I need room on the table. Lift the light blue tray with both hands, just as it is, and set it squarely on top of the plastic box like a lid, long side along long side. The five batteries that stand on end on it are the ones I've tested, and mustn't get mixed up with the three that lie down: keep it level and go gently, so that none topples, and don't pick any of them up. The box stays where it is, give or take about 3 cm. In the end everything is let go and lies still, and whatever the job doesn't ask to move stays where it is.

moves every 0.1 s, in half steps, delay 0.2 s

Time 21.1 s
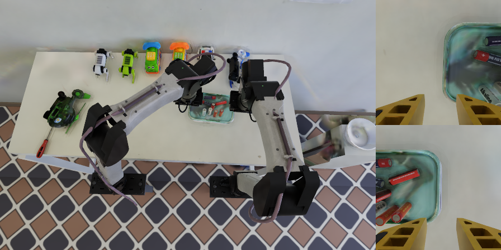C571 R551677329503596528600499493027 L505680336501597523599501489027

R496480506508500502500 L508470500506500494500
R496492504 L500490502
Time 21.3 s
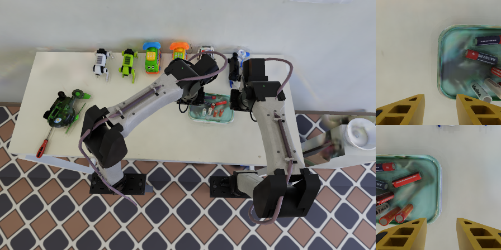C571 R551674330503595532600499493027 L507675336505596527599498488027

hold
hold
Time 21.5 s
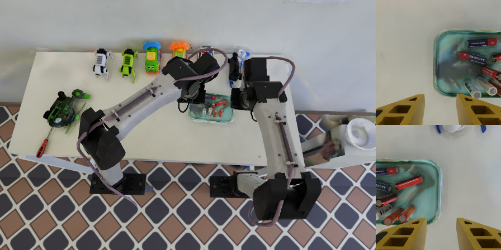C571 R551673331503594533600499492027 L507673336506596528599497488027

hold
hold
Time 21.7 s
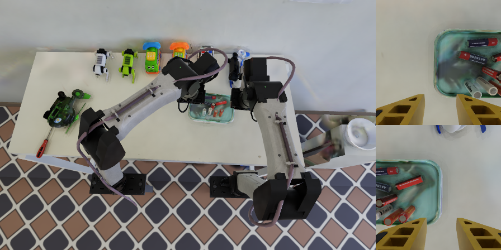C571 R551673331503594533600499492027 L507673336506596528599497489027

hold
hold
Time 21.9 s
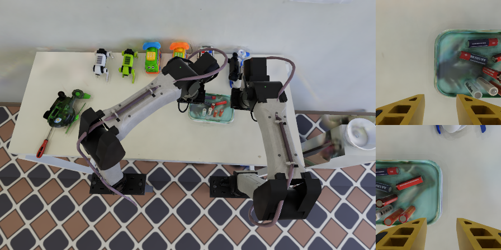C571 R551673331503594533600499492027 L507673336506596528599497489027

hold
hold
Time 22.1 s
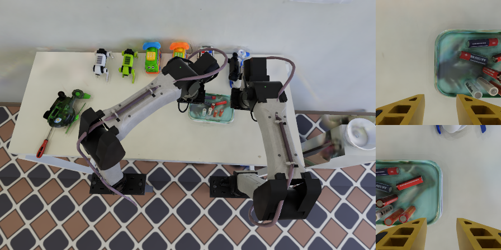C571 R551673331503594533600500492027 L507673336506596528599497489027

hold
hold
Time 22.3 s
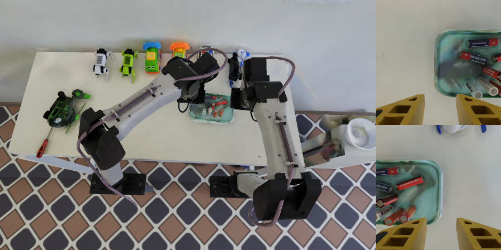C571 R551673331503594533600500492027 L507673336506596528599497489027

hold
hold
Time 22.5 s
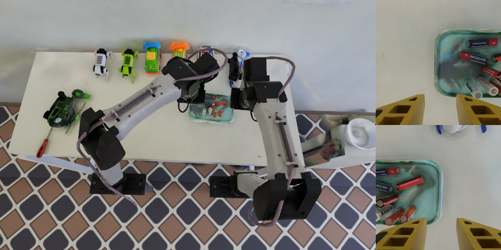C571 R551673331503594533600500492027 L507674336506596528599497489027

hold
hold
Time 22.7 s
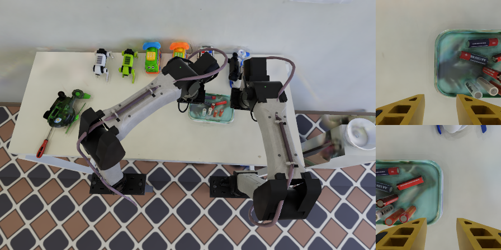C571 R551673331503594533600500492027 L507673336506596528599497489027

done
